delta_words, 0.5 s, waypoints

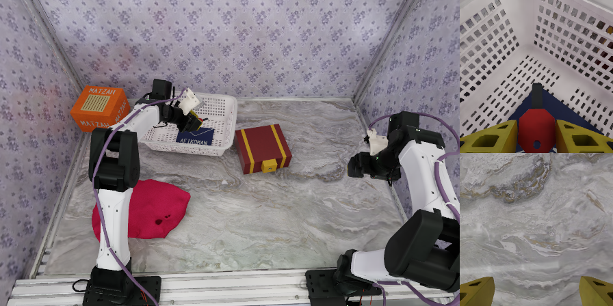R 411 677 403, 2 97 25, 100 0 -10, 60. L -105 749 668, 64 66 39, 53 0 -85, 25. Camera 848, 2 82 57, 100 -2 0

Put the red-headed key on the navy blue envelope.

R left 1 tipaway 0 close 1 L left 19 down 51 away 9 tipaway 0 close 11
